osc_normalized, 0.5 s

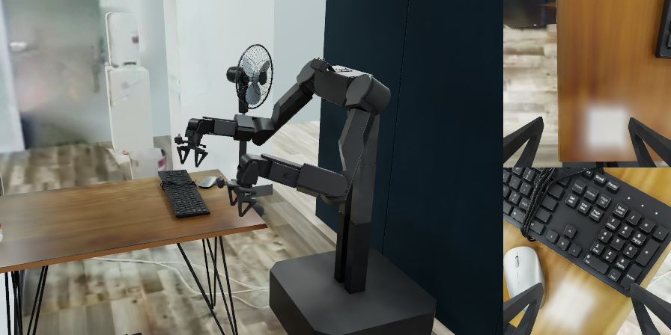R 551 -306 78, 30 25 -92, 49 -87 -8, 90. L 491 170 58, 27 -3 -96, 2 -100 4, 89. Camera 989 1687 795, -32 -88 -34, -94 34 0

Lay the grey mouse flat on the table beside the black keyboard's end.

[-0.205, 0.267, -0.033, -0.121, 0.074, 0.214, -0.80, -0.054, 0.049, 0.010, 0.024, 0.027, 0.003, -0.80]
